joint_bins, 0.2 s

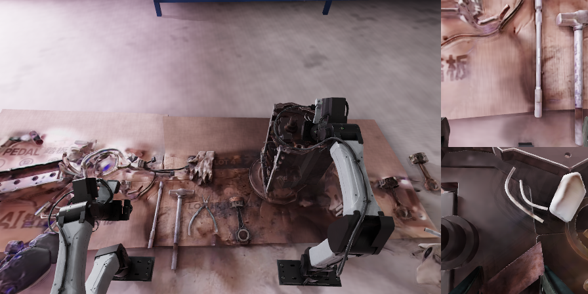R joints -1 90 95 -54 -2 5, 416 -333 448, 65 2 -76, -6 -99 -8, 42. L joints 16 45 40 -62 7 15, 178 359 295, 42 0 -91, 0 -100 0, 98. Camera -131 -46 1134, 57 3 -82, 3 -100 -2

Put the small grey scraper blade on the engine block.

128 126 122 132 128 128 98 128 128 128 128 128 128 254
